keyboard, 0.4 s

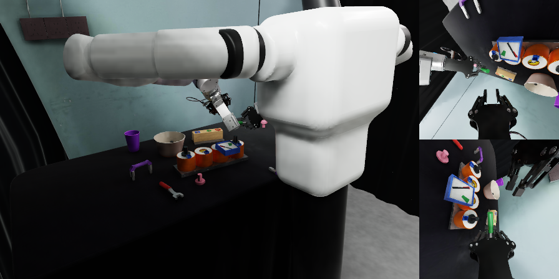R 120 380 1079, -81 50 32, -33 -83 46, 14. L 43 304 1012, 25 61 75, -84 52 -14, 28. Camera 525, 0 39 92, 100 1 0

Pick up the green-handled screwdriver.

R> a19 r10 s4 k5 e6 j14 x14
